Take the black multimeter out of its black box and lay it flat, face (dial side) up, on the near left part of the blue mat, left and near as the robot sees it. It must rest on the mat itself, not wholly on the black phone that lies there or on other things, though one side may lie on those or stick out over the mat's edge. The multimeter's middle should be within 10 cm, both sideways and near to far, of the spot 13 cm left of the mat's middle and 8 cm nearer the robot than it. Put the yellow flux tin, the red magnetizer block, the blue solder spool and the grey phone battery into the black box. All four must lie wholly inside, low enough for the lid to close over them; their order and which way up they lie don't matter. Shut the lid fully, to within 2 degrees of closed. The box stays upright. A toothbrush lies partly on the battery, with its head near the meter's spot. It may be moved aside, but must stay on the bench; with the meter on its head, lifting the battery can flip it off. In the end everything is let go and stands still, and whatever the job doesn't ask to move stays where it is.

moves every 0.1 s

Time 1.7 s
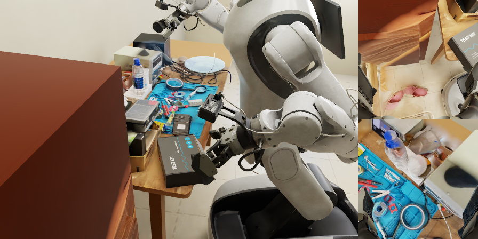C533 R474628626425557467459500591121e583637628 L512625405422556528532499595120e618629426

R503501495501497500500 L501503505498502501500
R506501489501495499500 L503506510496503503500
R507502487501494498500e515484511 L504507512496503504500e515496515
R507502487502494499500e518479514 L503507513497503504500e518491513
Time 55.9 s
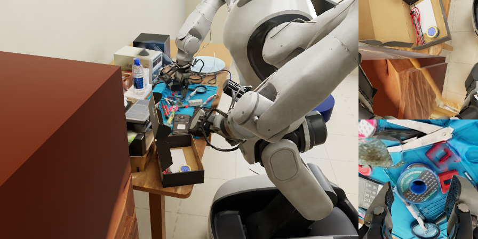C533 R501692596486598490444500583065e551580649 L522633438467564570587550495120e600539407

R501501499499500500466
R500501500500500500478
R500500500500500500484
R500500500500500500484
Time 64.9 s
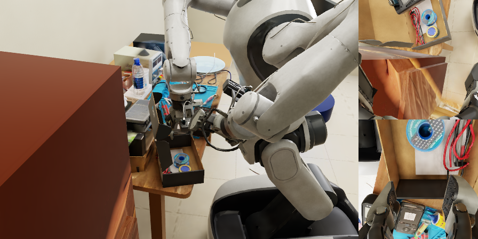C533 R503677492503599486402500482065e500569565 L522633438467564570587550495120e600539407

R496499525
R497499524502501500500
R497499531
R495500539502502501500
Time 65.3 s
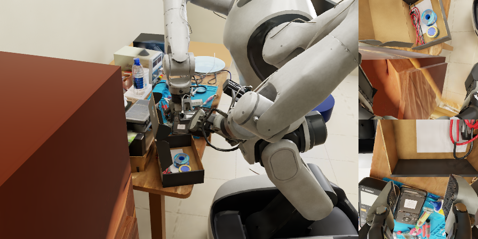C533 R502677503502599488401500483065e500566573 L522633438467564570587550495120e600539407

R496500525
R498500524502504500500
R499500531502507500500
R499501539502508500500
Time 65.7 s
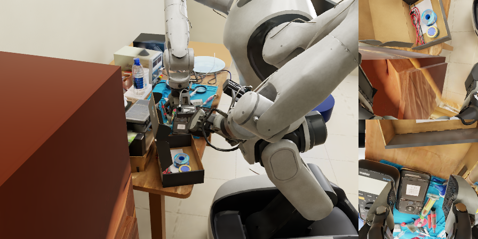C533 R502677515501600491400500490065e500563581 L522633438467564570587550495120e600539407

R500501525501505500500
R500501525501508500500
R501501531500512500500
R502501534501512499500
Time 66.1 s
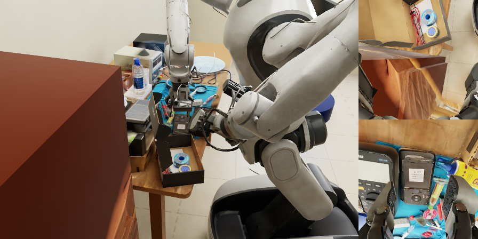C533 R502677526500600492400500503065e502562591 L522633438467564570587550495120e600539407

R502501534501512499500
R502501536501514500500e508502535
R502502533501513500500e508503532
R504502532500513499500
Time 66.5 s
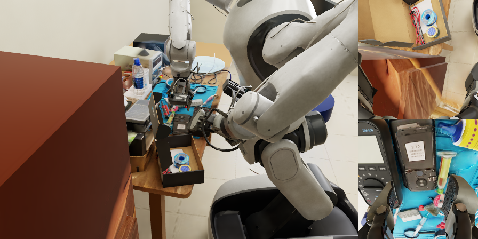C533 R502678539499600493402500521065e505562603 L522633438467564570587550495120e600539407

R504502535501515499500
R503501529501512499500
R505502527500513500500
R506503530500517500500
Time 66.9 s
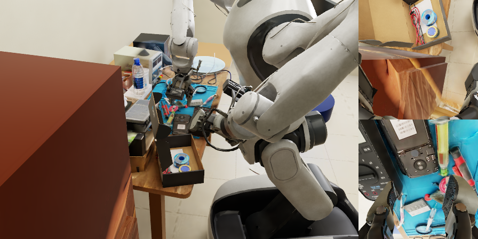C533 R504678551497600494409500541065e509562613 L522633438467564570587550495120e600539407

R511505530501519498500
R511505526501520499500
R512505524500519499500
R513505523500519498500e518513528
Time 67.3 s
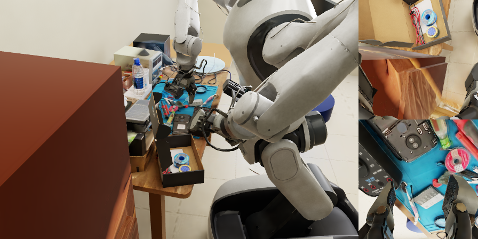C533 R507680562497600496423500564065e515565624 L522633438467564570587550495120e600539407

R513505522500519499500
R514506521500519498500
R516506521500519498500
R513506522500519499500
